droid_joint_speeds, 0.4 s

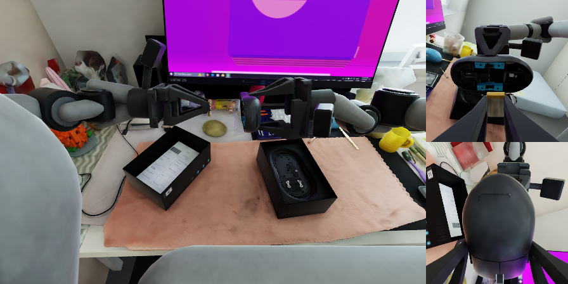R joints -42 71 -52 -121 -7 -50 -11, 389 -21 195, 1 99 -12, 40 10 91, 59. L joints -59 82 -72 -119 84 -4 -65, 388 77 207, -4 -100 -2, -91 2 40, 16. Torso joints 440. Base. Camera 64 59 444, 69 0 -72, 0 -100 0

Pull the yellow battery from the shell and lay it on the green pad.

[-0.33, 0.13, -0.04, 0.03, 0.07, -0.05, -0.65, 0.79, -0.16, -0.17, 0.18, 0.21, -0.60, 0.15, 0.02, 1.00, 0.000, 0.000, 0.000, 0.002]
